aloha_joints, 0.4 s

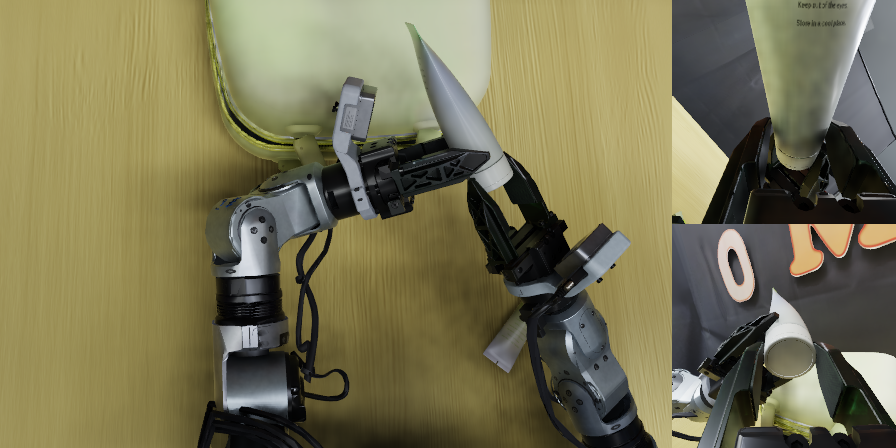R joints -25 -26 15 -21 45 -3 9, 334 -47 255, 74 55 38, 65 -72 -22, 36. L joints -64 9 18 33 -57 68 -50, 353 -31 262, 19 -87 46, -56 29 78, 40. Camera 148 200 841, 23 -18 -96, -1 -98 19
[-1.122, 0.158, 0.322, 0.571, -0.990, 1.190, -0.879, 0.49, -0.445, -0.457, 0.270, -0.365, 0.783, -0.051, 0.152, 0.44]

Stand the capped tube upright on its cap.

[-1.122, 0.156, 0.320, 0.571, -0.990, 1.186, -0.889, 0.00, -0.444, -0.455, 0.269, -0.365, 0.782, -0.049, 0.153, 0.00]
